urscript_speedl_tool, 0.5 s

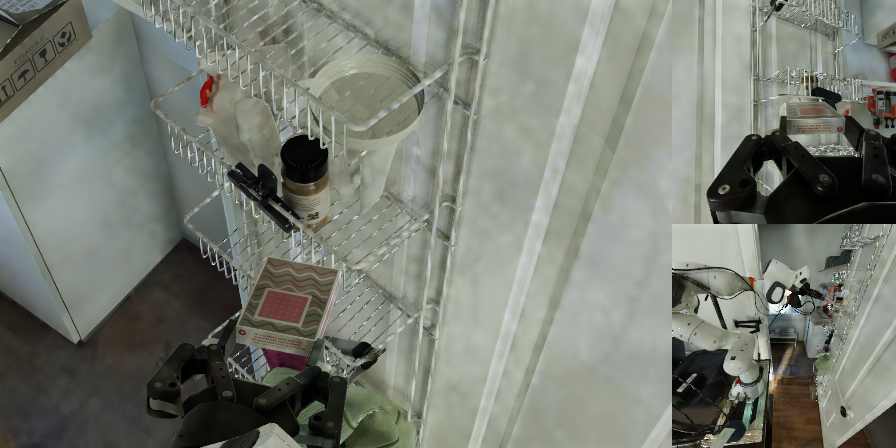R -46 680 363, 21 42 88, -97 -1 23, 65. Camera 1227, 0 82 57, 100 0 0

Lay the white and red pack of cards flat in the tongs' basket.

speedl(in_tool([0.060, 0.068, 0.077, 0.25, 0.12, 0.14]), a=5)
rq_move(97)
